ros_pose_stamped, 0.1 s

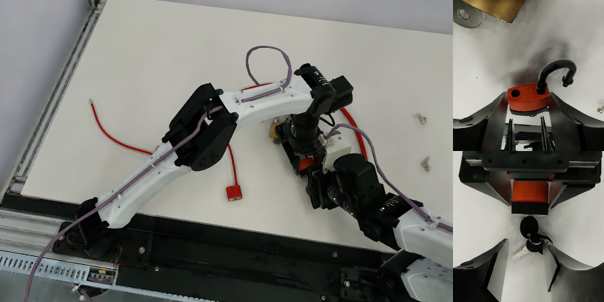R 206 -146 42, 65 40 -64, 51 -86 -1, 40. L 265 -117 22, -4 -7 -100, 47 -88 4, 47. Camera -197 6 867, 48 7 -87, 16 -99 1
right_pose: {position: {x: 0.2064, y: -0.1459, z: 0.0417}, orientation: {x: -0.874, y: -0.241, z: -0.406, w: 0.115}}
right_gripper: {position: 0.0402}
left_pose: {position: {x: 0.2651, y: -0.1173, z: 0.0221}, orientation: {x: 0.970, y: 0.241, z: -0.029, w: 0.030}}
left_gripper: {position: 0.0467}

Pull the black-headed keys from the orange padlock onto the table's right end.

right_pose: {position: {x: 0.2140, y: -0.1487, z: 0.0444}, orientation: {x: -0.867, y: -0.215, z: -0.436, w: 0.110}}
right_gripper: {position: 0.0411}
left_pose: {position: {x: 0.2663, y: -0.1213, z: 0.0268}, orientation: {x: 0.970, y: 0.239, z: -0.026, w: 0.045}}
left_gripper: {position: 0.0020}
